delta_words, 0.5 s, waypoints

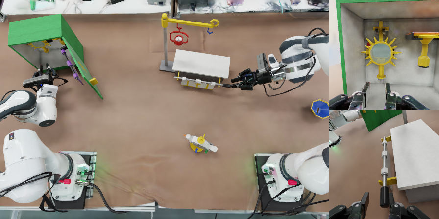R 334 929 453, -85 53 -1, 18 30 94, 35. L -686 941 574, -28 8 96, 96 0 28, 27. Camera 1051, -2 95 32, 100 2 0

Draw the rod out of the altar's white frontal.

R right 5 down 14 away 6 tipaway 1 ccw 1 tipright 2 close 1 L up 1 near 1 tipaway 0 close 1
